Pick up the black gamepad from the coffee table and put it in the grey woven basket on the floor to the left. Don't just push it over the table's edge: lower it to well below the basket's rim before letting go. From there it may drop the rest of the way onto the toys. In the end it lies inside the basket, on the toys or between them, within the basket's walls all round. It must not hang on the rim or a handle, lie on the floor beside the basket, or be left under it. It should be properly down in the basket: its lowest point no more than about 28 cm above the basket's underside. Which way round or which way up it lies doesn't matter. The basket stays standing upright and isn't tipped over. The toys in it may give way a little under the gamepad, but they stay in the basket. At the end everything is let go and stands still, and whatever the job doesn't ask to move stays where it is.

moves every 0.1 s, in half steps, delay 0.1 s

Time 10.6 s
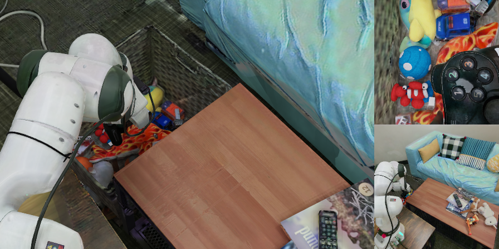C559 R455883476500600509569507428055e450729401

R505606526506496494490
R505580526504496494490
R503548522502494495490
R502526518501494496490
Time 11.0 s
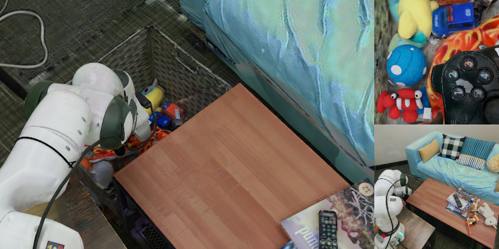C559 R456898478501599512569508428055e448747398

R498510513501494496490
R496504508499494496490
R494502502499494496490
R493502498497494497490
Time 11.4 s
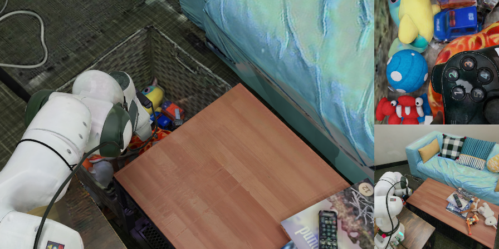C559 R456898480502599513569508428055e447750397

R495502498
hold
R503502497
R505500496
